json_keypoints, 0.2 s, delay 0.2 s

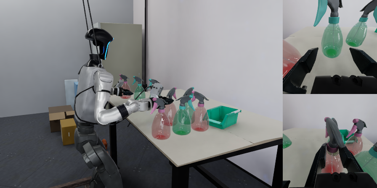R 312 -227 139, 99 13 -3, 13 -99 -2, 29. L 319 300 74, 97 -18 -13, -18 -98 3, 81. Camera -276 -1116 409, 42 88 -22, 90 -43 0
{"right": {"points": [192.8, -242.6, 142.6, 308.5, -202.4, 140.0, 314.9, -251.2, 138.7]}, "left": {"points": [201.8, 321.7, 89.7, 309.9, 250.6, 75.6, 327.6, 349.8, 72.1]}}

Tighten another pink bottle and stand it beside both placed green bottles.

{"right": {"points": [191.3, -245.5, 137.1, 309.0, -220.7, 133.0, 311.5, -240.5, 132.6]}, "left": {"points": [201.0, 324.6, 92.8, 309.4, 253.7, 79.0, 327.0, 353.9, 76.7]}}
